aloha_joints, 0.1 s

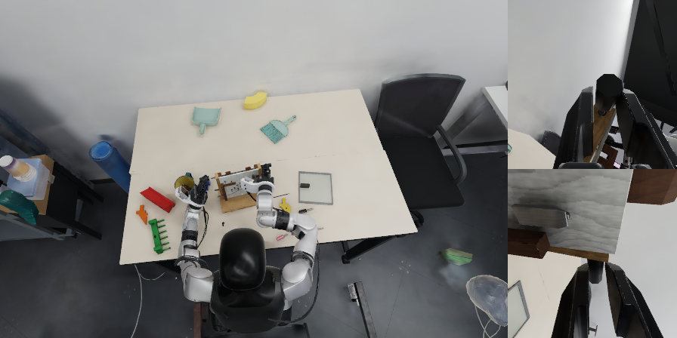R joints -77 -32 65 -10 -62 80 57, 418 -73 203, 96 -8 -26, 27 4 96, 14. L joints -43 28 -8 41 -93 -1 -71, 379 160 204, 52 -40 75, -85 -19 49, 18. Camera -85 -32 1110, 48 0 -88, -3 -100 -2
[-0.745, 0.485, -0.133, 0.712, -1.616, -0.010, -1.232, 0.21, -1.351, -0.556, 1.127, -0.181, -1.074, 1.397, 0.991, 0.16]

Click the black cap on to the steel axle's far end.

[-0.751, 0.466, -0.141, 0.728, -1.603, -0.030, -1.246, 0.00, -1.351, -0.556, 1.127, -0.181, -1.074, 1.397, 0.991, 0.00]
